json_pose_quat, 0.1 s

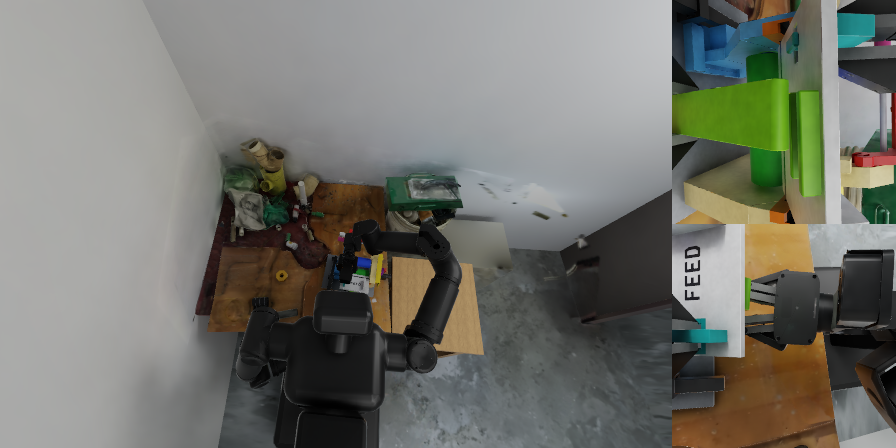R 306 -14 199, -32 4 -95, 8 100 1, 9. L 278 -47 83, 93 -15 -32, -16 -99 -1, 26. Camera -85 14 1424, 47 2 -88, 9 -100 2
{"right": {"position": [0.306, -0.014, 0.199], "rotation": [0.164, -0.041, -0.986, -0.012], "gripper": 0.009}, "left": {"position": [0.278, -0.047, 0.083], "rotation": [0.043, 0.810, -0.071, 0.580], "gripper": 0.026}}

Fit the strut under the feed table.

{"right": {"position": [0.306, -0.014, 0.198], "rotation": [0.165, -0.041, -0.985, -0.012], "gripper": 0.000}, "left": {"position": [0.279, -0.054, 0.082], "rotation": [0.033, 0.809, -0.057, 0.585], "gripper": 0.010}}
